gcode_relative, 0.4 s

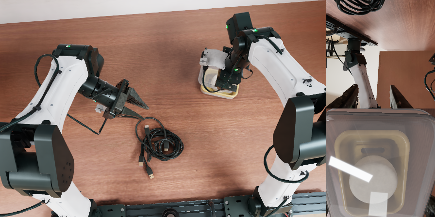R 417 -195 86, 15 7 -99, 94 -31 12, 90. L 272 76 181, -34 -79 -51, 93 -37 -4, 28. Camera 72 30 786, 32 -2 -95, -7 -100 0

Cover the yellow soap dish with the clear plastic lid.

T1 G91 G1 X-2.0 Y0.2 Z-0.6 A0.3 B0.0 C0.0 S86.4
T2 G91 G1 X0.9 Y0.6 Z-0.6 A0.1 B0.2 C0.2 S29.1
